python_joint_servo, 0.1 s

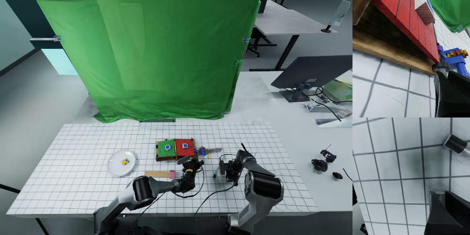R joints -14 100 -47 4 47 -104, 229 -330 19, -16 14 -98, 98 -7 -17, 16. L joints -67 132 -81 -81 -43 4, 337 -143 39, 83 -29 -48, 11 -76 64, 12. Camera -58 -43 899, 65 2 -76, 2 -100 -1
right.servo_j([-0.237, 1.750, -0.812, 0.063, 0.824, -1.822])
right.gripper.move(0.016)
left.servo_j([-1.174, 2.297, -1.411, -1.406, -0.746, 0.064])
left.gripper.move(0.012)

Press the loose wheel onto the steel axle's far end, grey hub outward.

right.servo_j([-0.237, 1.703, -0.855, 0.053, 0.912, -1.798])
right.gripper.move(0.000)
left.gripper.move(0.000)
